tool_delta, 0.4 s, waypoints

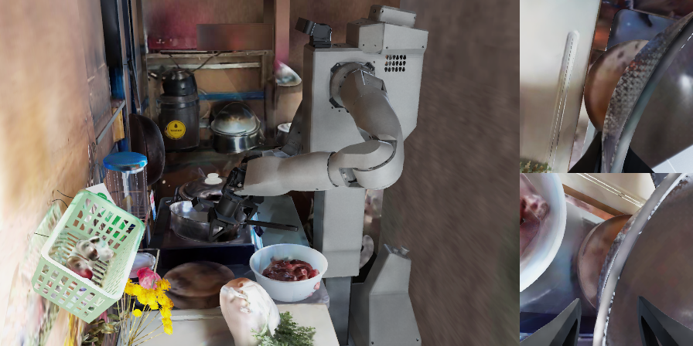R -73 761 1581, -21 83 -51, -85 -42 -33, 44. L -151 732 1433, -46 89 -2, -26 -11 96, 10. Camera 983, 0 34 94, 100 0 0

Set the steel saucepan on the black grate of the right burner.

R501496506500500500501 L500500500500500500490
